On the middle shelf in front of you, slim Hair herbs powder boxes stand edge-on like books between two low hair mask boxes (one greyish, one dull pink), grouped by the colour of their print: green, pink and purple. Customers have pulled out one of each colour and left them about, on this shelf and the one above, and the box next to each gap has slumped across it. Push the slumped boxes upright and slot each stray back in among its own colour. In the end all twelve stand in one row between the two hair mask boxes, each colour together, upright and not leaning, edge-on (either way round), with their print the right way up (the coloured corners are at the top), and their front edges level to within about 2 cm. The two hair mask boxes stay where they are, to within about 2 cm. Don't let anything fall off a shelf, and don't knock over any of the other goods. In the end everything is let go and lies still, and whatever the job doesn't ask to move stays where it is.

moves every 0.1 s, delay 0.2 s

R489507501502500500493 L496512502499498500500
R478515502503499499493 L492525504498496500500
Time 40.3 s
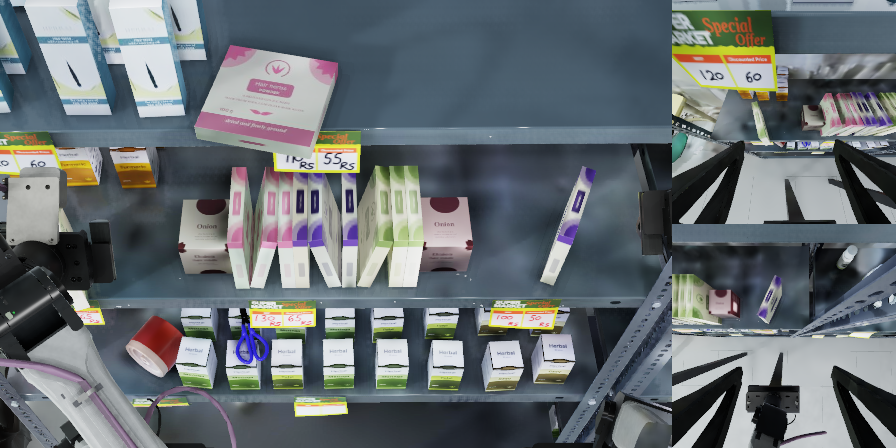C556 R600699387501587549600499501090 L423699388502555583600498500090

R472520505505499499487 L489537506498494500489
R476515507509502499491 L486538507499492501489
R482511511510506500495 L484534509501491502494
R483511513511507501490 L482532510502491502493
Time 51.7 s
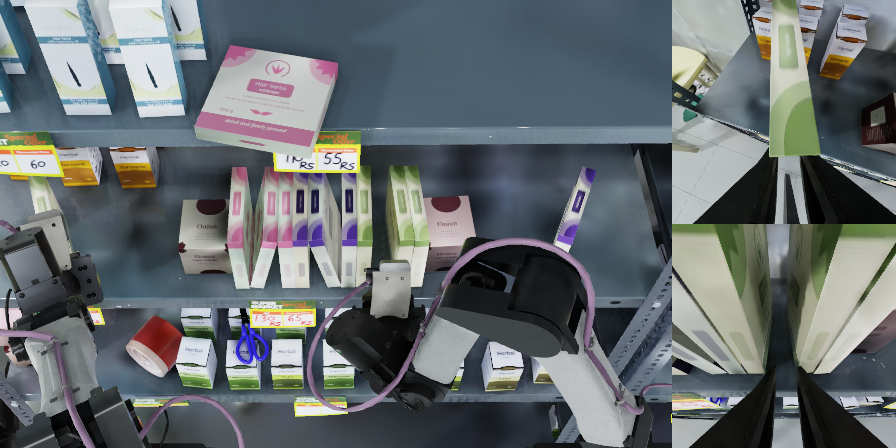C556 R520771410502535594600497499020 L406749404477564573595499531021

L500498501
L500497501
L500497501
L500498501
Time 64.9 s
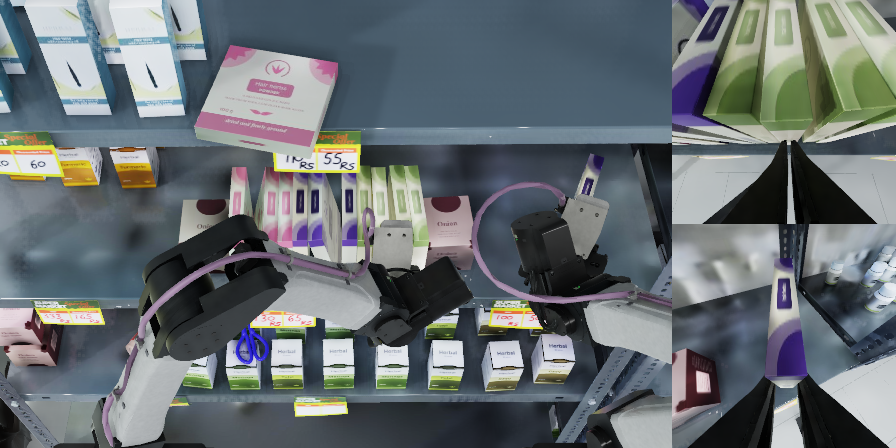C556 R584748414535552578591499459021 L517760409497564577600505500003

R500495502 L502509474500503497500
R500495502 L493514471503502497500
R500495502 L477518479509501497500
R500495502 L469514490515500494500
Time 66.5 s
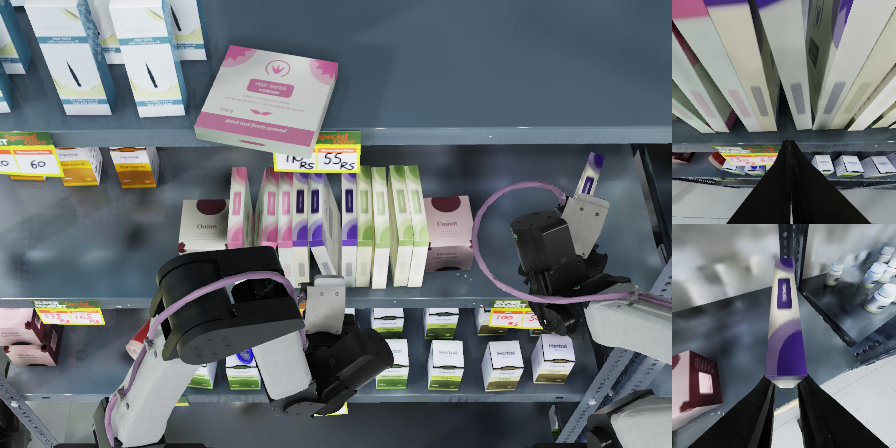C556 R583748415535552578591500459021 L495771404497536593600504501000

R500498501 L502506506500502498500
R500498501 L504507506499503498500
R500498501 L505505505499503497500
R500498501 L506503503499504497500
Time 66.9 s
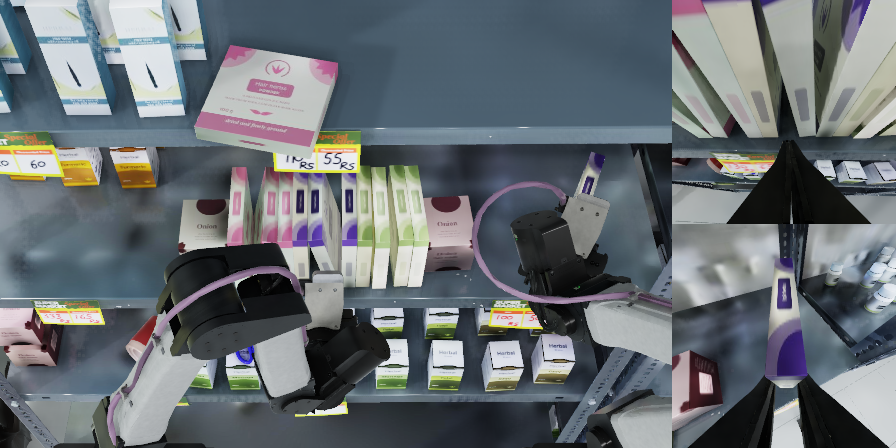C556 R584748415535551578591500459021 L494772407496534594600504503000

R500498501 L508502501499504496500
R500498501 L508503500498504497500
R500499501 L507503499498504497500
R500499501 L507503499498504497500
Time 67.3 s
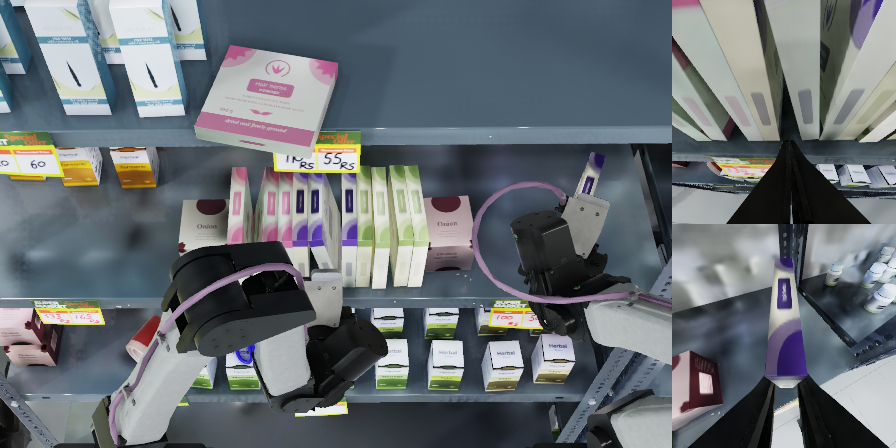C556 R584747415535551578591500459021 L494772408496534594600504503000

L506503499498504497500
L506503499498504497500
L506504499498504497500
L506504499497504497500
L506504499497504497500
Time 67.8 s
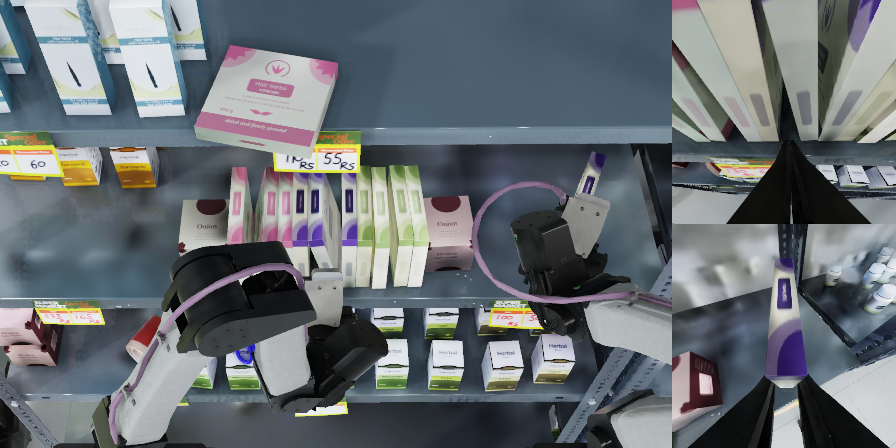C556 R584747415535551578591501459021 L494771408496533594600504503000

L506504498497504497500
L506504498497504497500
L506504498497504497500
L506504498497504497500
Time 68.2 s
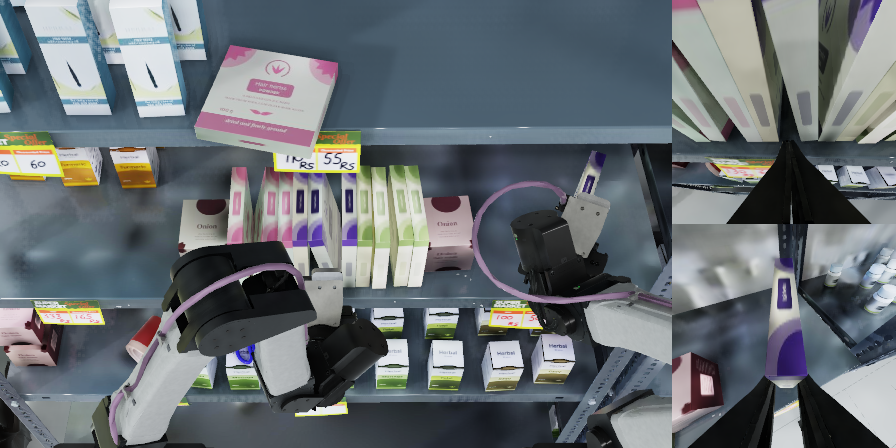C556 R584747415535551579591501458021 L494771408496533594600504503000

L506504498497504498500
L505503498498504498500
L504502499498503498500
L503502499499502498500
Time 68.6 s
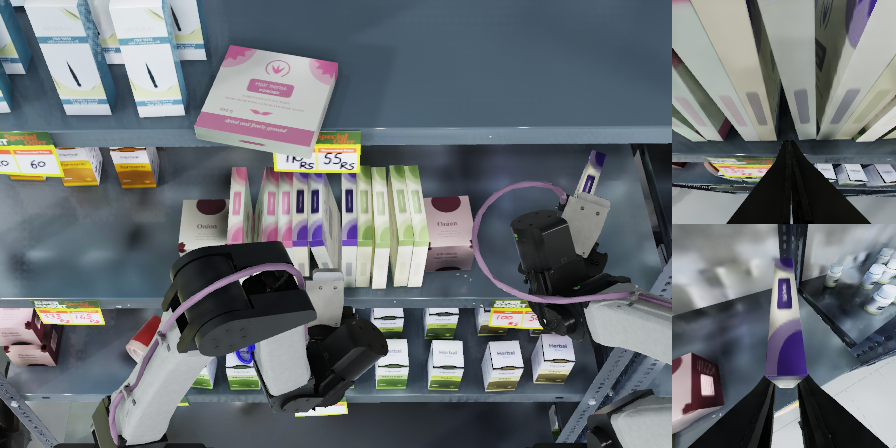C556 R583747415535551579591501458021 L495772408497535594600503502000

L502502499
L501502499
L501502499
L501502499
L501502499
L501502499
L500502499
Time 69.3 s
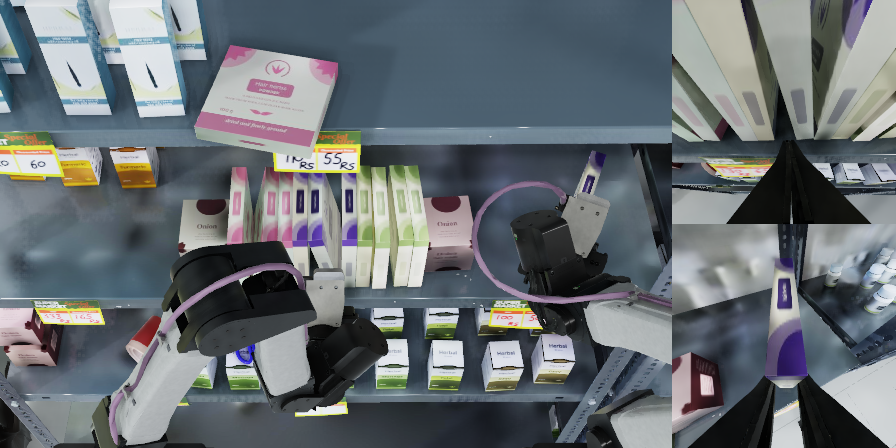C556 R583747415535551579591501458021 L496772408498535594600502501000

L500502499
L500502499
L497502501
L494502504499499500500
L491502506499498500500
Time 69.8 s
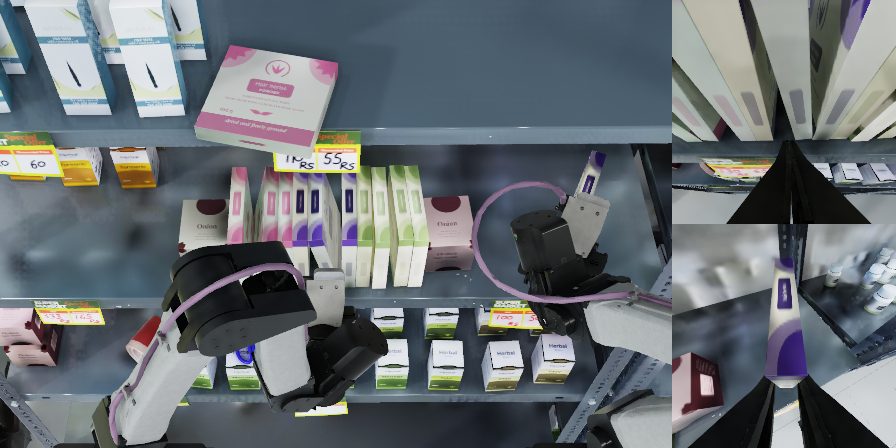C556 R583747415535551579591501458021 L496772408499535594600501501000

L491502507499497500500
L499501509499501500500
L506499511499505500500
L510498509499505500514
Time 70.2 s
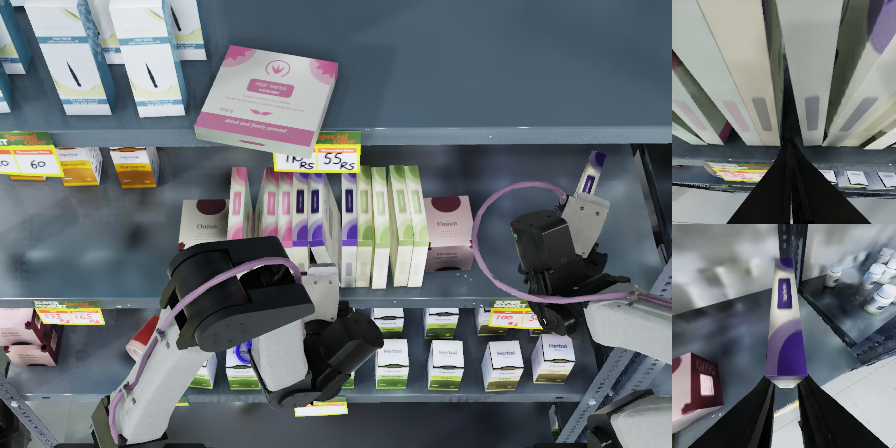C556 R583747415535551579591501458021 L493772410496535594600501504000

L512498506500505500507
L514498503500504499511
L514497501
L512498501500502499516
